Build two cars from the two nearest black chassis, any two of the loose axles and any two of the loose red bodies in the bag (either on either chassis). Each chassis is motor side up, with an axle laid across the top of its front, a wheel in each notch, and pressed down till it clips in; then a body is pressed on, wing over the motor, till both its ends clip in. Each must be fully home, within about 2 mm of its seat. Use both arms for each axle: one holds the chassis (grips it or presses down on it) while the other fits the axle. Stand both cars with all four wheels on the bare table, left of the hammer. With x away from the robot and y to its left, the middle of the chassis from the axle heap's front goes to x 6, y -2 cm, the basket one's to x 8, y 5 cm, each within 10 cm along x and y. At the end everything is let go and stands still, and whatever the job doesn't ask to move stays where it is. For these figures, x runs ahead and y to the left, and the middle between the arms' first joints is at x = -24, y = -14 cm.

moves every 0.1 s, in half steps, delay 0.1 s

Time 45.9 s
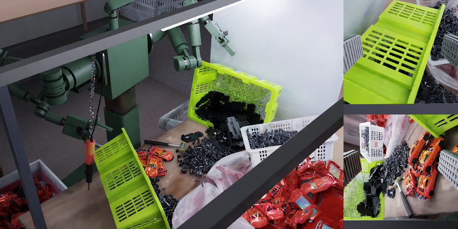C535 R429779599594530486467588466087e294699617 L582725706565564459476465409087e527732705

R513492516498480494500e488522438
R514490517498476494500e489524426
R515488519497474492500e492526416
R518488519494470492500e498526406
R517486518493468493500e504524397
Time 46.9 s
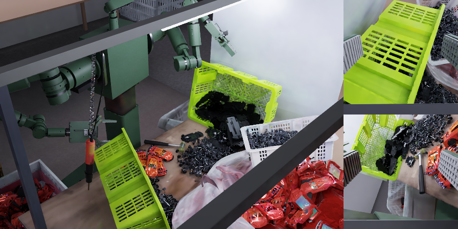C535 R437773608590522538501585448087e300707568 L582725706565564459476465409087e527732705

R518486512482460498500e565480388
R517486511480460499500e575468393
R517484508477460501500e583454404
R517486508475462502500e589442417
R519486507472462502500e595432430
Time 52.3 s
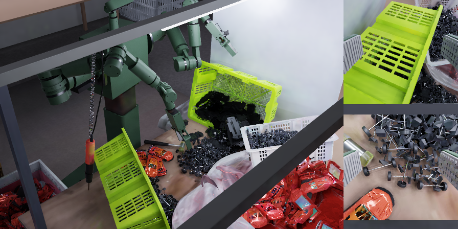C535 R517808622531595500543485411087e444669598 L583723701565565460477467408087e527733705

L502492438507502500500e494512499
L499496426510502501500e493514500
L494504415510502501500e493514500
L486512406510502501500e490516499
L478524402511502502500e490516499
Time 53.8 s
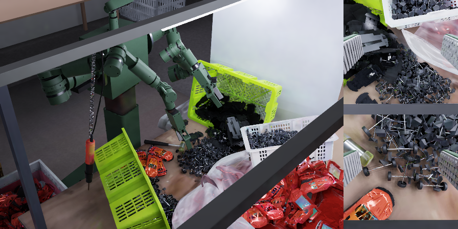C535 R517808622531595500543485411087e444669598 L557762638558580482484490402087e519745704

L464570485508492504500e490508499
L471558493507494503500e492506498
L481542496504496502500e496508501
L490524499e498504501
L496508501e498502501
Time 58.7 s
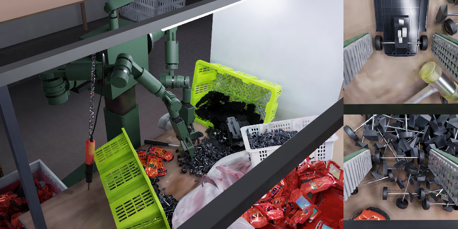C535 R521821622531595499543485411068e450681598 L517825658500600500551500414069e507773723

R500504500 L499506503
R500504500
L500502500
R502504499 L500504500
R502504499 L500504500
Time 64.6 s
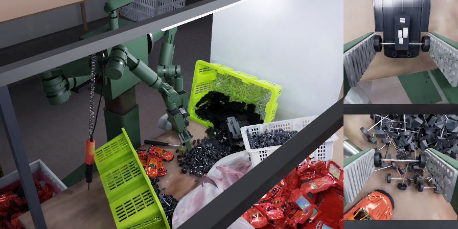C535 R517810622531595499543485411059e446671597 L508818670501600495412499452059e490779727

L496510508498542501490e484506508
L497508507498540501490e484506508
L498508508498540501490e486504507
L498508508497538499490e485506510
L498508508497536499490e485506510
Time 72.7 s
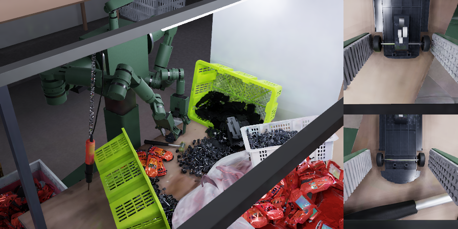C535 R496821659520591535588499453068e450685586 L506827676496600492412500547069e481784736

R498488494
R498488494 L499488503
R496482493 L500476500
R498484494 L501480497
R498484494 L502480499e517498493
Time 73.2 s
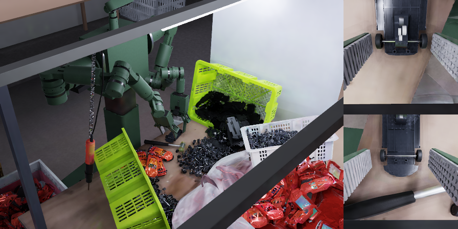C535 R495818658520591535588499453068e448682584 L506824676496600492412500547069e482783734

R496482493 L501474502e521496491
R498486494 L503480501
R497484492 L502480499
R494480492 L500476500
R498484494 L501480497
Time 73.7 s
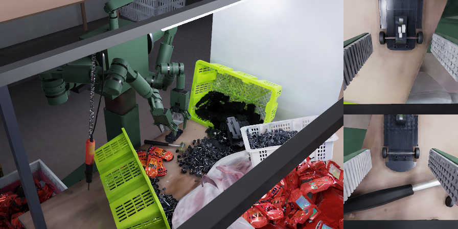C535 R494813656520591535588499453068e447678583 L506817677496600492412500547069e485782731

R501494497 L501492497
Le509502503
Le509502503
hold
hold
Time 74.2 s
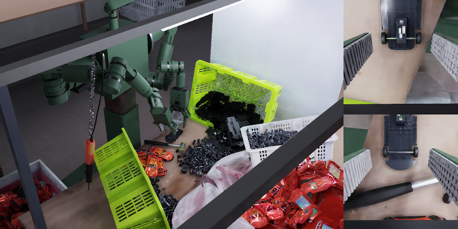C535 R494812655520591535588499453068e446677582 L506816676496600492412500547069e486781730

hold
R499500498e499498503
R499504491498498501500e501498504
R500508481494494502500e501498504
R501510473493492500500e500496507
R502512467492490498500e500496507
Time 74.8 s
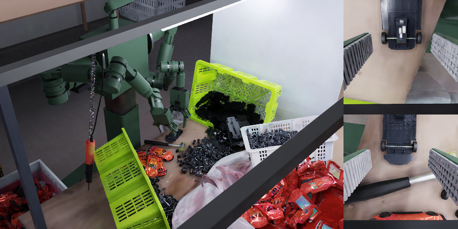C535 R494814652518593533590498457068e446676583 L506816676496600492412500547069e486781730

R502514460490486499500e500496507
R505512456490484499500e499494510
R507512452490484499500e498492511
R507510450490482499500e498494511
R509508448490480499500e498492511
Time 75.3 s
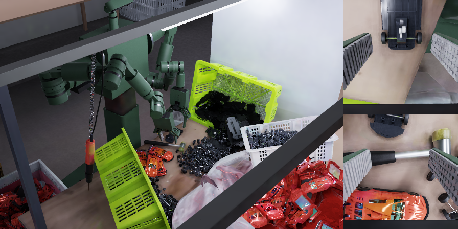C535 R495817640514595527596494472068e446675586 L506816676496600492412500547069e486781730

R512504449491480497500e498492511
R515500450492480496500e498492511
R517498450493478497500e498492511
R521494452492478496500e499494513
R523492456494480494500e498492511
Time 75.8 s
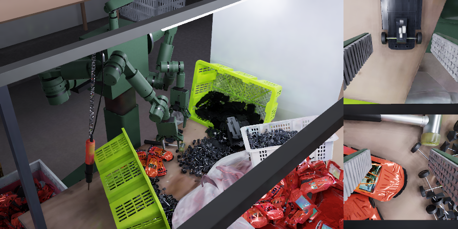C535 R499817626512597522599489493068e445673588 L506816676496600492412500547069e486781730

R526490459496480493500e498494511
R528486462497480492500e498494511
R528484467497480492500e497494509
R528484470496482491500e498494508
R527484475499484491500e498494508
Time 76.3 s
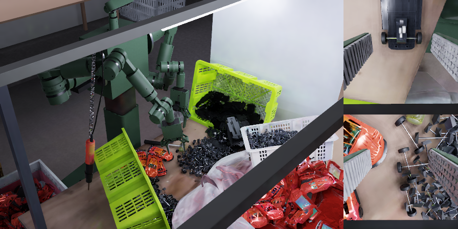C535 R506814617515597521598482513068e445672591 L506816676496600492412500547069e486781730

R524486479500488493500e497496507
R521488481498490494500e499496506
R516490487498492494500e498496504
R510494493e499496503
R503496498e498498501
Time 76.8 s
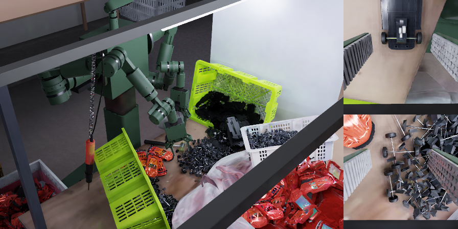C535 R510811613518596522595478521068e444671592 L506816676496600492412500547069e486781730

hold
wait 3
L519498490496490498500e505498497
L570488461488460493500e516492487
L627474435480428487500e528484477
L666460428472412483500e532480472
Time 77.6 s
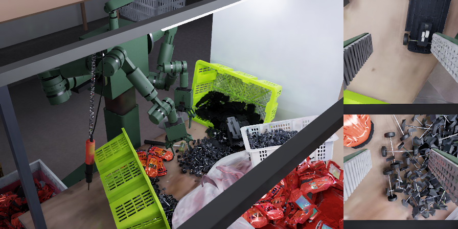C535 R510811613518596522595478521068e444671592 L522814668505598483402508518069e489779728

L677450441469412482500e532478472
L655452462472426487500e527478475
L598466481483454492500e517486482
L537486495493482497500e507494493
L506496498
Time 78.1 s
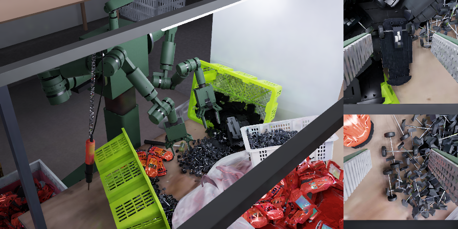C535 R510811613518596522595477522068e445671592 L553804659527592473409516462069e494776723

hold
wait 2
R501512502 L501508497502498492500
R503524505500498500500 L503514493503494483500
R503526508 L501516494502494482500
R502520506 L501514497502496484500e513518530
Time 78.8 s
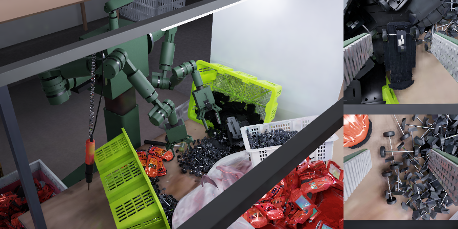C535 R511814613518596522595477522068e446673592 L554806658537589475412525459069e493778726

R503518505 L502516496503496486500e519516528
R503518505 L506516494503496483500
R501518504 L504516495503496483500
R501516504 L502516496503496486500
R502508503 L501510497502496492500
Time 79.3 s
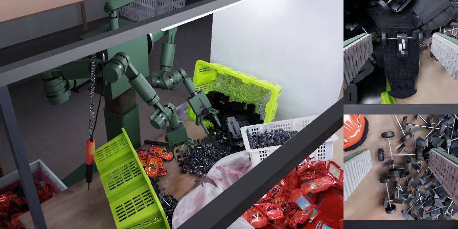C535 R512819614518596522595477522068e447677592 L555810657551584479419538456069e493781731

R501506502 L502508499
R501508502 L505510497
R499508503 L506510498501500497500
R499506503 L504508499
R501506502 L503508498
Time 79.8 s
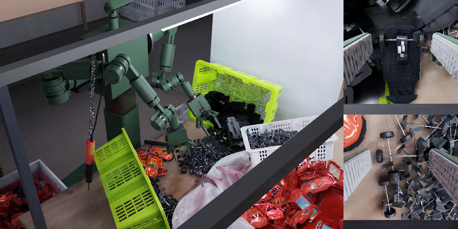C535 R512820615518596522595477522068e448679592 L556812656553582480420540455069e493782733

R501506502 L503508498
R499504503 L504506499
R501504502 L503504501
R501506502 L502504499
R499506503 L503506498
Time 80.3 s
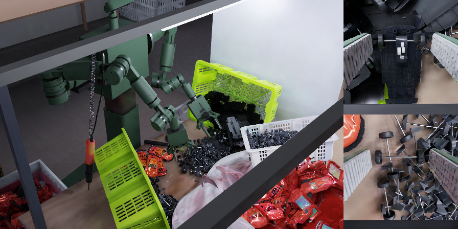C535 R512822615518596522595477523068e448680592 L557813656553582480420540455069e493782733

R499504503 L504504499
R501504502 L503504501
R501504502 L502504499
R501504502 L502506499
R500504500 L503506501
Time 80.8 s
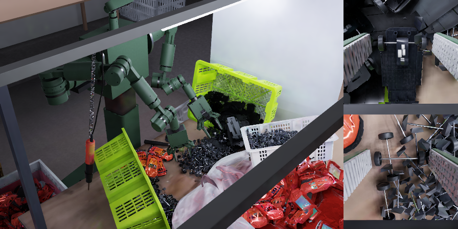C535 R513822615518596522595477523068e449681592 L558814655553582480420540455071e494782733

R498504501 L503508501
R500500500 L500500500
R500500500 L500500500
L499504498
L497496502
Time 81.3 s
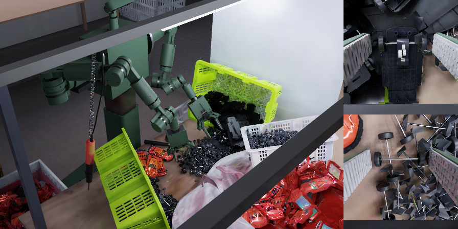C535 R513823615518596522595477522068e449681592 L557813656553582480420540455072e494782733

L491492501
L494492502
hold
hold
hold
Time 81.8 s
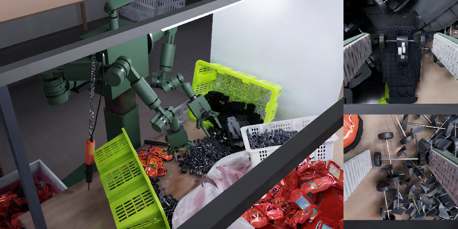C535 R513823615518596522595477522068e449681592 L557812656553582480420540455072e493782733

hold
L499502503500500500495
L497504507499500498495
R500502500 L497506507
L497506507
L498504504
L501504502
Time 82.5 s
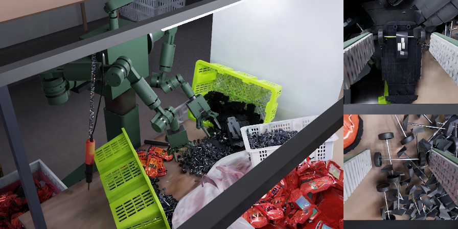C535 R513823616518596522595477522068e449681592 L556814657553582479420541455066e492783735

L503506501
R501502502 L503506501
L501504502e489500498
L501504502e488500496
L502506499
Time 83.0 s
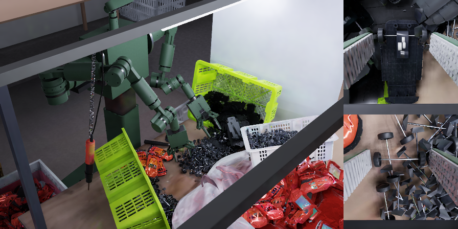C535 R513823616518596522595477522068e449681592 L557815657553582479420541455066e492783735

L502504499
R500502500 L503504501
L503504501
L502504499
R500502500 L503504498
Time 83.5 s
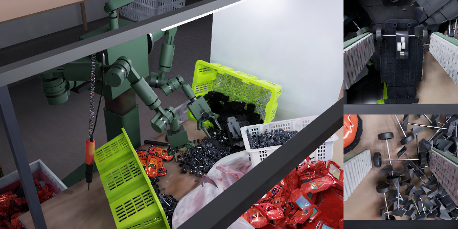C535 R513823616518596522595477522068e449682592 L557816657553582479420541455066e491783736

L503504501
R501502502 L503504501
R501502502498498501500 L502504499
hold
hold
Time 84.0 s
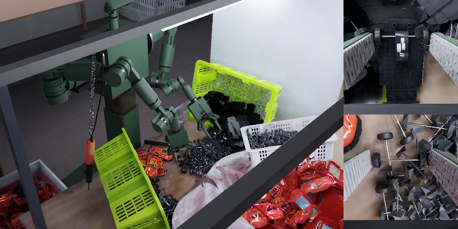C535 R513824616517596522595478523068e449682593 L558817657553582479420541455066e491783736

hold
hold
hold
R500500500500500500479 L500500500502500499478
R500500500500500500479 L500500500502500499478
R500500500500500500485 L500500500500500500485
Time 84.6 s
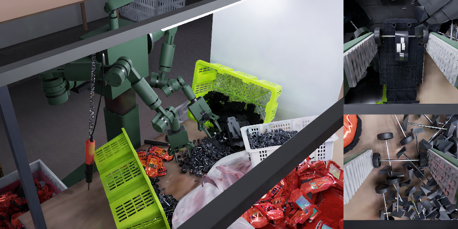C535 R513824616517596522595478523058e449682593 L558817657554582480421541455059e491783736

R500500500500500500490 L500500500500500500486
R500500500500500500490 L500500500500500500486
R500500500500500500490 L500500500500500500486
R498490497 L498496504
R497480495 L494490506
R497478495 L494488506
R498482497 L496492505
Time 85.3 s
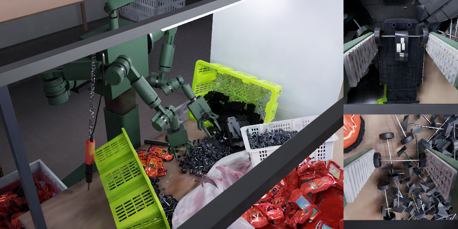C535 R512821615517596522595478523058e448679593 L557815658554582480421541455059e491783736

R498480494 L494488506
R497474492 L491482508
R497474495 L491482508
R497476495 L490480507
R498476494 L490476507
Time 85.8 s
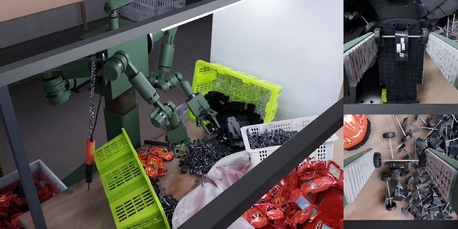C535 R511815614517596522595478523058e446675593 L555811660554582480421541455059e490783735

R498474494 L490474507
R498482497 L493482504
R499492498 L497494499
Le491498494
hold
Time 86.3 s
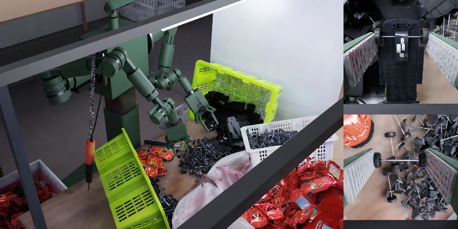C535 R511812613517596522595478523058e445672593 L553807661554582480421541455059e490783734

hold
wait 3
Le499498498
L499502503499494503490e501498497
L499506506496488505490e502498496
L499506506493484507490e501498497
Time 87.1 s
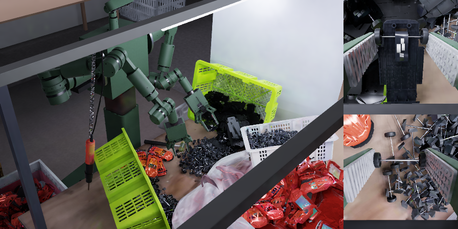C535 R511811613517596522595478523058e445671593 L553808662553583481422539451059e489782733

L497510509492480510490e501498497
L498512511491476511490e502498496
L496512512489470512490e502498496
L494512513487466513490e503496493
L493514514486464514490e504496495
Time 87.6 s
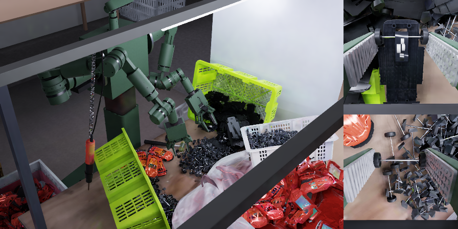C535 R511811613517596522595478523058e445671593 L552811665548587486434525429059e490781732

L492516517487460516490e503496493
L492516517487458516490e503494491
L489514517487456516490e504494492
L488514518488452518490e505494489
L488514518488450518490e505494489
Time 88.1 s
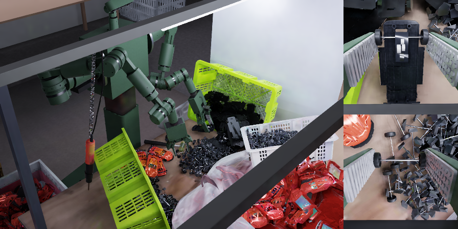C535 R511811613517596522595478523058e445671593 L549816670538592492468506406059e491780730

L487514516488450515490e504494492
L485512517490450514490e503496493
L483512518491450516490e504494492
L482510517491450516490e504494492
L481508515492450513490e503494493
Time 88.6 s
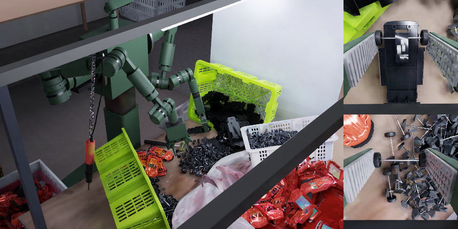C535 R511811613517596522595478523058e445671593 L544819675526597499517495402059e492779728

L481508515493452512490e502494492
L481508515496452512490e503494491
L482506512496454512490e503494491
L483504511497458509490e503494493
L483504511498460508490e503496493
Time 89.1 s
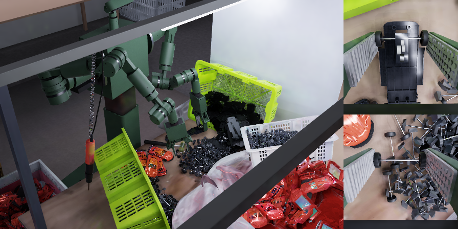C535 R511811613517596522595478523058e445671593 L539821679515599504559495419059e493777726

L484502508498464508490e503494493
L486502507500468507490e503494493
L487502509500472507490e503496493
L490500507500476507490e502496496
L491500504501480504490e502496496
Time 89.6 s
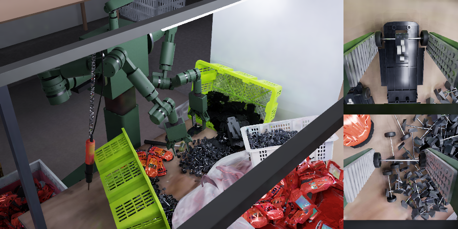C535 R511811613517596522595478523058e445671593 L535822681506600507580499440059e493776724

L494500502501486502490e501498497
L497500502501494502490e500500500
Le500500500
hold
hold
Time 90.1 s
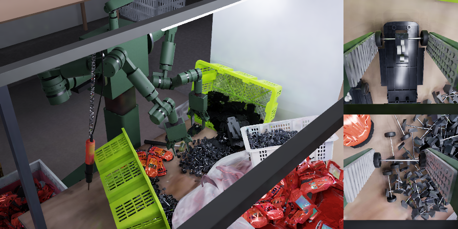C535 R511811613517596522595478523058e445672593 L534821682504600508583501445059e494776724

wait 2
R502502503501502502490e502502499
R505506518503508501490e504508499
R509510535506514501490e506512501
R511512553509518503490e509518503
R515514567512524504490e512524504
R519514579515528504490e514526503
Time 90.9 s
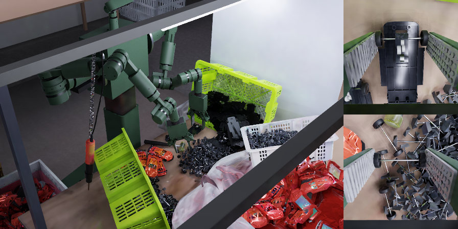C535 R513814624519595525598479507058e447675593 L534821682504600508583501445059e494776724

R520512588518530505490e514530503
R520510592518534505490e512530504
R521506594519534507490e513532506
R521502594522534507490e513532506
R521498589522534507490e511530505
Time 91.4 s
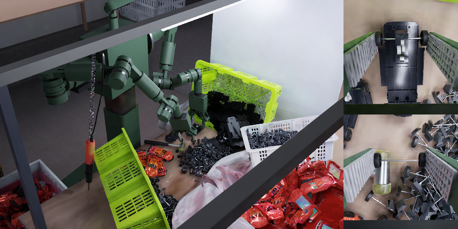C535 R520816648523591535595486472058e450683594 L534821682504600508583501445059e494776724

R518494582522532507490e509528503
R519492572519528507490e508526504
R514492558516524506490e506522506
R510494544512518504490e505516504
R505498526507510503490e504510502
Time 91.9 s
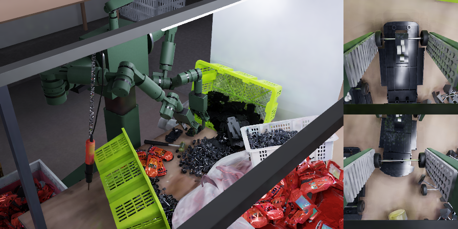C535 R524814665528586543585498448058e452689595 L534821682504600508583501445059e494776724

R501500509e501506502
hold
hold
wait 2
R501508502
R501516502501502502490
